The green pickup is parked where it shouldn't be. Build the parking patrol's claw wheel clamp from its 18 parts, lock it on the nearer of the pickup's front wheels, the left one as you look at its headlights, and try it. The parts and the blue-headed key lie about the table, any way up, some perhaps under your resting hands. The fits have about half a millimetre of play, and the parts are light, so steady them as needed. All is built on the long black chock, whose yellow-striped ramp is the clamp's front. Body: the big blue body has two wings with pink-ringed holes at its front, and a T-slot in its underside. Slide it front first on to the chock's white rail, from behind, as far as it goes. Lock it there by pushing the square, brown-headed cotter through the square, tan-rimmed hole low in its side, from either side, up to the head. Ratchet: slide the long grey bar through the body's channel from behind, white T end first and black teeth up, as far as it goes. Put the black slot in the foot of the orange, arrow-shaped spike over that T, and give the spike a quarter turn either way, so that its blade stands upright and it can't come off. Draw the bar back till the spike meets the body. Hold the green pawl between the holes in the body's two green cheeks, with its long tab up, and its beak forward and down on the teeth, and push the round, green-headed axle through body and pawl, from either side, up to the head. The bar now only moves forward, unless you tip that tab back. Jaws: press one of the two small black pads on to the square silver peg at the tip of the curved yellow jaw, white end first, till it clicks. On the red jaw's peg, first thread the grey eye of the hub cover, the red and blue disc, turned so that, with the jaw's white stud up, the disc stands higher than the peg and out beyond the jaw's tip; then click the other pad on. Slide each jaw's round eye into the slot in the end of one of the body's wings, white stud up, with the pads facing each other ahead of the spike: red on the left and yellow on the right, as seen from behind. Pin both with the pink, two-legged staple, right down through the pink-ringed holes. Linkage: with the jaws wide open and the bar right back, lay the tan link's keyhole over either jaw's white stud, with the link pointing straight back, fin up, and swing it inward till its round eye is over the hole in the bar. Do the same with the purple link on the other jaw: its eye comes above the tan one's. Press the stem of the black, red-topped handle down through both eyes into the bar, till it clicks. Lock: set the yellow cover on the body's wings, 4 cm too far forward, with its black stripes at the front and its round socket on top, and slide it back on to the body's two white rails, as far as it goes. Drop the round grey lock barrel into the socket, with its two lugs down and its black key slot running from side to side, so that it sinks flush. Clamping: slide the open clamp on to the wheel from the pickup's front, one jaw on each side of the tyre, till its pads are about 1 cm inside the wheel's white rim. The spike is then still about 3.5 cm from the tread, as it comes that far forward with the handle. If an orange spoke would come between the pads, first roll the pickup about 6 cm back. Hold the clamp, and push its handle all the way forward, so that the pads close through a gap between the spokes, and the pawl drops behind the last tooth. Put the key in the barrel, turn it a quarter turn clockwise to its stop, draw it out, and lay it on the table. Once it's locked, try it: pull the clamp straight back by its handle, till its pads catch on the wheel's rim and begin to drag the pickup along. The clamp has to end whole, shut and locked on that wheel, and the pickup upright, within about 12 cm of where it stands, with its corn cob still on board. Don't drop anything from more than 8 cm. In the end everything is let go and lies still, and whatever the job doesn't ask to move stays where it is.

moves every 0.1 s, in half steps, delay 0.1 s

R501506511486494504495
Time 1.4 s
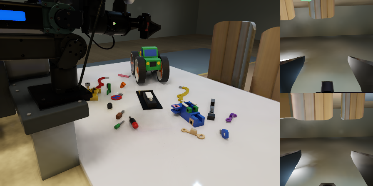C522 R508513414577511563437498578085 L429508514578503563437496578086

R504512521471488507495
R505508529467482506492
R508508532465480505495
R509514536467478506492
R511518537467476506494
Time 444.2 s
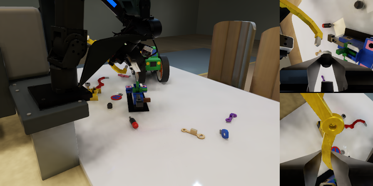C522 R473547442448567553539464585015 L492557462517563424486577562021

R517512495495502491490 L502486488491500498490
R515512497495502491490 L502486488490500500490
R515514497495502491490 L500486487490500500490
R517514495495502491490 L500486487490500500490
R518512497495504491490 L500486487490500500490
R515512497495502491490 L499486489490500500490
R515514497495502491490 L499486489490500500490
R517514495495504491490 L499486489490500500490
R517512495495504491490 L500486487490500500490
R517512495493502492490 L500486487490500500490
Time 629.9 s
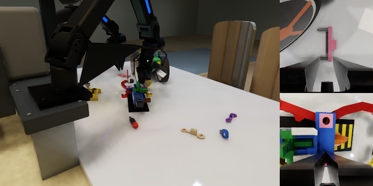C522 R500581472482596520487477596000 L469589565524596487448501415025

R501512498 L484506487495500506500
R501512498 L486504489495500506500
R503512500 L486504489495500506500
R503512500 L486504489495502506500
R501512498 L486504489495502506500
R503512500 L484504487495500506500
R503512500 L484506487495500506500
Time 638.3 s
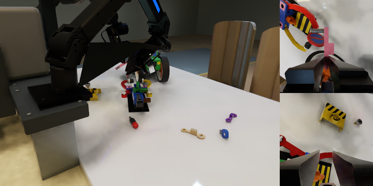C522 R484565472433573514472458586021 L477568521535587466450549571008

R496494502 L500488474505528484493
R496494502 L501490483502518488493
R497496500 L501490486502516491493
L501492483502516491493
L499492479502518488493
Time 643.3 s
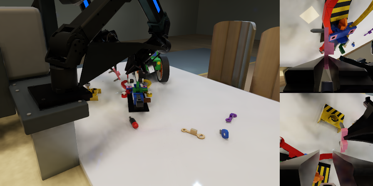C522 R484565472432572515473457586021 L472567480547564440587455520008

L506504479508530468493
L506504479508530468493
L506502479511530468493
L508502481511528468493
L504502485504518480493
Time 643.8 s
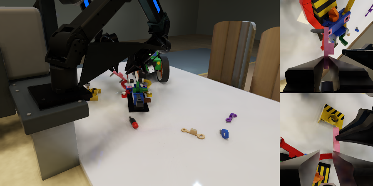C522 R484565472432572515473457586021 L475568476548558435574433495008

L503502487504518480493
L503502484506520477493
L501502486505516481493
L503502484505518478493
L502504481506522474493
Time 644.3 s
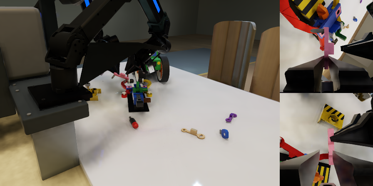C522 R484565472432572515473457586021 L476569474549554431559422481008

L500502484504516480493
L499500492499508492493
L497500495
L494502495
L492502494
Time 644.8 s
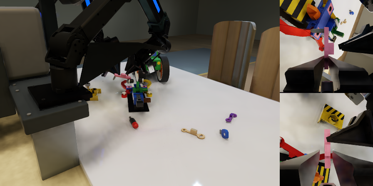C522 R484565472432572515473457586021 L477569472549551429547416473008

L494502495
L494502495
L494502495
L494502495
L494502495
L494502495
L494502495
L494502495
L495500496
hold
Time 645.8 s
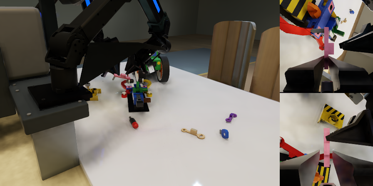C522 R484565472432572515473457586021 L477569472549550428548416474008

hold
hold
hold
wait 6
R492508504
R485516506
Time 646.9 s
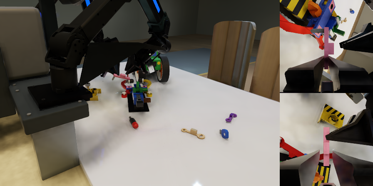C522 R484565472432572514473457586021 L476569472548550428549416475008

R484518507
R485516509
R493512505
R493512505
R490516502
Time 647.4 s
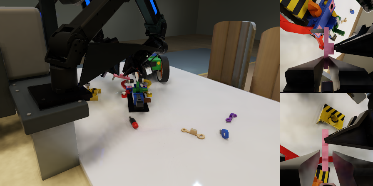C522 R481567473432572515473457586021 L476569472548550428549416475008

R487518503499498502500
R486518504
R492514504
R496508505
R499506502
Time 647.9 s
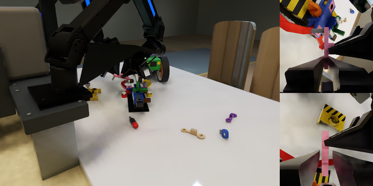C522 R479569473432572514472457586021 L476569472548550428549416475008

R499506502500500500478
R497506500500500500478
R497504503502500501489
R497504503502500501489
R497504503502500501489
R497504503
R497504503
R497504503
R497504503
R499504504
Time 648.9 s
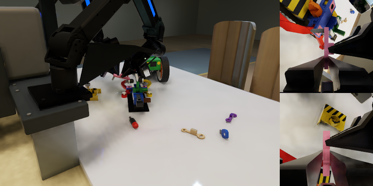C522 R479569473432572513472457586011 L476569472548550428549417475008

R500502503
hold
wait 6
L501498498501500498514
L501498498500500500510
L500500497500500500507
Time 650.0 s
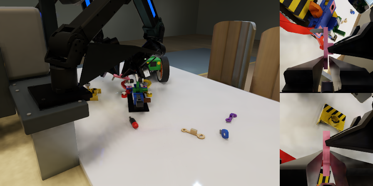C522 R479570473431571514472457586011 L476569472549550429549416474014

L497502500
L497502500
L497504500
L496504499
L496502499
L497502500
L497504500
L496504499
L497502500
L497504500
L497504500
L497502500
L497504500
L497504500
L497504500
L497504500
L490496510
L485492519
L482490522
R504504498 L486492520
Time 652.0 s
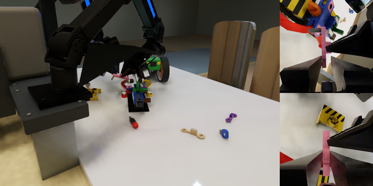C522 R478570474430570514473456586011 L475567473549549428548416475018

R503504497 L487496516
L486500514
L486502514503500505500
L487500516503500505500
L485500516503498505500
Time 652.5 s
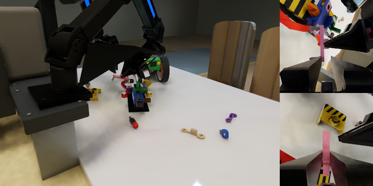C522 R479570473431571513472457586011 L474565476549548427547415475018

L487502513503498505500
L491506508503498505500
L491508505503500505500
L493508505
L493508505
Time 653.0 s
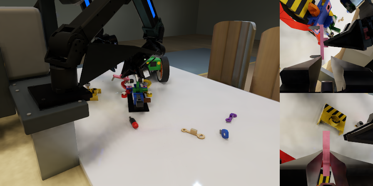C522 R479570473431571513472457586011 L473564477549548427548416475018

L493510505
L493510505
L493510505
L493510505
L493510505503498505500
L495510503
L495508503
